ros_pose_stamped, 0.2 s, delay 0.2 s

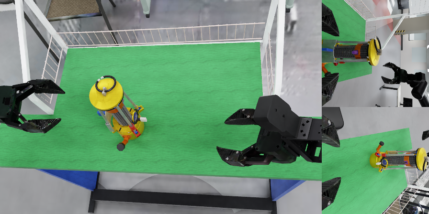R 377 -204 194, 22 74 -64, 96 -29 0, 60. L 428 178 216, 11 -96 -25, -99 -11 0, 72. Camera 160 -200 874, 38 19 -91, 10 -98 -16
right_pose: {position: {x: 0.3775, y: -0.2043, z: 0.1936}, orientation: {x: -0.726, y: -0.541, z: -0.340, w: 0.254}}
right_gripper: {position: 0.0600}
left_pose: {position: {x: 0.4284, y: 0.1781, z: 0.2155}, orientation: {x: 0.591, y: -0.527, z: 0.456, w: 0.406}}
left_gripper: {position: 0.0717}

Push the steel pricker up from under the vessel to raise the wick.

right_pose: {position: {x: 0.3774, y: -0.2043, z: 0.1935}, orientation: {x: -0.727, y: -0.540, z: -0.340, w: 0.254}}
right_gripper: {position: 0.0604}
left_pose: {position: {x: 0.4125, y: 0.1991, z: 0.2141}, orientation: {x: 0.638, y: -0.530, z: 0.427, w: 0.360}}
left_gripper: {position: 0.0725}
